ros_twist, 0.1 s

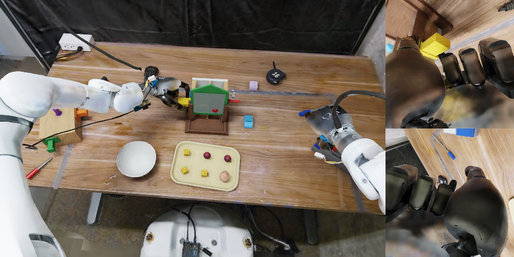R 437 -324 238, 28 -22 -93, -96 -14 -26, 28, tips 4 -138 243, 4 -175 243, 13 -139 144, 30 -147 139, 45 -146 122. L 638 74 91, -5 -48 -87, 100 -9 -1, 43, tips -43 133 240, -43 184 240, -17 145 149, 0 151 138, 18 158 128. Camera 38 19 900, 52 2 -86, 4 -100 0

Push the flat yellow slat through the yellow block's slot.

right_twist: {linear: {x: 0.000, y: 0.000, z: 0.000}, angular: {x: 0.00, y: 0.00, z: 0.00}}
right_gripper: {position: 0.030}
right_thumb: {thumb_x: 0.000, thumb_y: 0.000, thumb_z: 0.000}
right_index: {index_x: 0.000, index_y: 0.000, index_z: 0.000}
right_middle: {middle_x: 0.000, middle_y: 0.000, middle_z: 0.000}
right_ring: {ring_x: 0.000, ring_y: 0.000, ring_z: 0.000}
right_little: {little_x: 0.000, little_y: 0.000, little_z: 0.000}
left_twist: {linear: {x: 0.009, y: 0.001, z: 0.031}, angular: {x: 0.01, y: -0.02, z: 0.02}}
left_gripper: {position: 0.046}
left_thumb: {thumb_x: 0.000, thumb_y: 0.000, thumb_z: 0.000}
left_index: {index_x: -0.004, index_y: 0.010, index_z: 0.002}
left_middle: {middle_x: 0.000, middle_y: 0.000, middle_z: 0.000}
left_ring: {ring_x: 0.000, ring_y: 0.000, ring_z: 0.000}
left_little: {little_x: 0.000, little_y: 0.000, little_z: 0.000}
